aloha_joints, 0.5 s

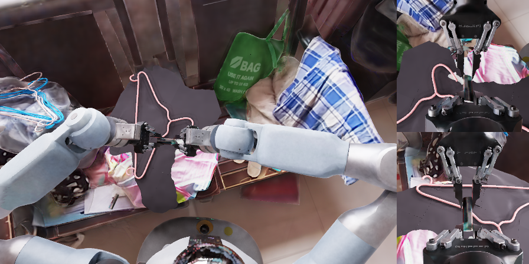R joints 58 60 -85 116 86 -33 -8, 392 118 369, 16 58 -80, 98 0 19, 17. L joints 137 14 -117 -121 -37 37 61, 389 157 375, 17 -47 -86, -98 0 -20, 19. Camera 132 20 1319, 30 2 -95, 7 -100 0
[2.385, 0.246, -2.042, -2.104, -0.646, 0.642, 1.060, 0.18, 1.021, 1.046, -1.481, 2.018, 1.497, -0.571, -0.147, 0.17]

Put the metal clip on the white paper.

[2.384, 0.246, -2.044, -2.104, -0.647, 0.642, 1.062, 0.07, 1.056, 1.055, -1.516, 2.022, 1.518, -0.542, -0.146, 0.31]
